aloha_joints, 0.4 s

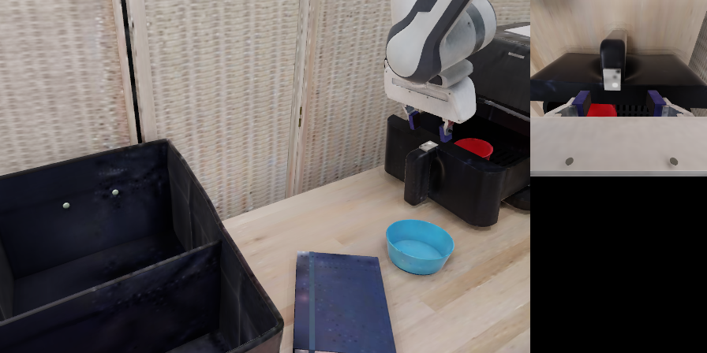R joints -7 12 -17 -132 -24 143 134, 468 -245 168, -9 -30 -95, 100 -6 -7, 69. Camera -88 508 551, 73 -47 -50, -54 -84 2
[-0.124, 0.203, -0.294, -2.312, -0.421, 2.498, 2.340, 0.86]

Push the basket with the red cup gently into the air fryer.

[-0.018, 0.182, -0.319, -2.431, -0.740, 2.603, 2.721, 0.86]
